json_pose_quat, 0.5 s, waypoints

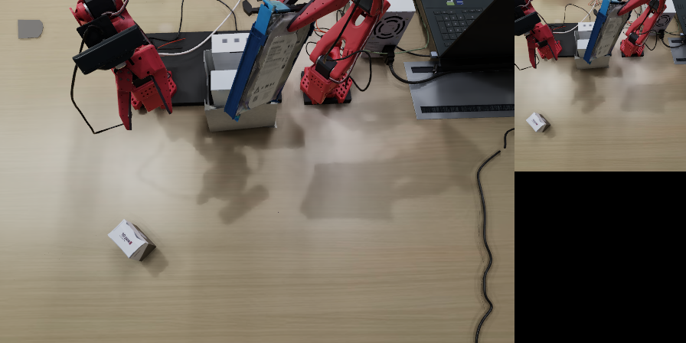R 131 -117 171, 56 34 -76, -51 86 0, 58. L 87 74 307, 61 -72 -34, 77 64 2, 21. Camera 397 30 605, -35 1 -94, 4 100 -1
{"right": {"position": [0.131, -0.117, 0.171], "rotation": [0.337, -0.249, 0.903, 0.093], "gripper": 0.058}, "left": {"position": [0.087, 0.074, 0.307], "rotation": [0.525, 0.352, 0.738, -0.234], "gripper": 0.021}}

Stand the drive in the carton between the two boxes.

{"right": {"gripper": 0.059}, "left": {"position": [0.006, 0.055, 0.299], "rotation": [0.436, 0.554, 0.603, -0.375], "gripper": 0.000}}
